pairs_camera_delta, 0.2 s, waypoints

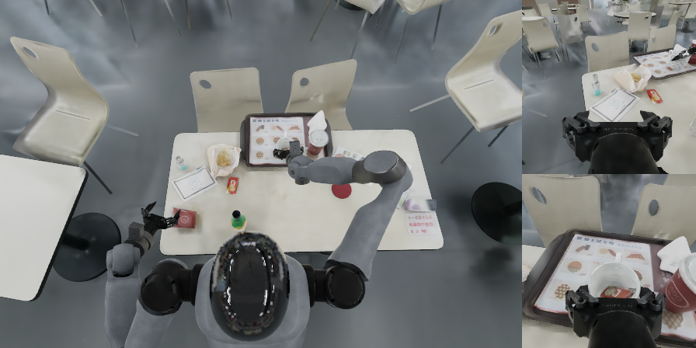R 115 -123 1441, -11 -35 93, 99 -15 6, 91. L -364 123 1223, 22 -51 83, 96 28 -9, 102. Camera 1363, 1 -36 -93

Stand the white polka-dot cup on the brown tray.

R: position x=+0 y=+0 z=+0 rotation rx=+0.1 ry=+0.1 rz=+0.0 grip=+10 | L: grip=+1
